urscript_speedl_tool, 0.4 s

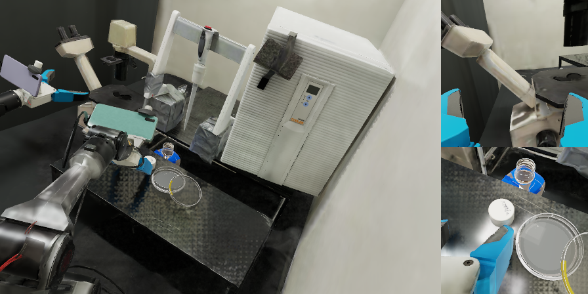R -103 606 703, 8 72 69, 99 0 -11, 72. L -412 573 1051, 40 -1 92, 91 10 -40, 147. Camera 780, 15 55 82, 96 -27 0

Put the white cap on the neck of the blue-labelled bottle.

speedl(in_tool([0.040, 0.001, 0.017, 0.01, -0.01, -0.01]), a=5) # right
rq_move(133) # right
speedl(in_tool([0.000, 0.000, 0.000, 0.00, 0.00, 0.00]), a=5) # left
rq_move(0) # left
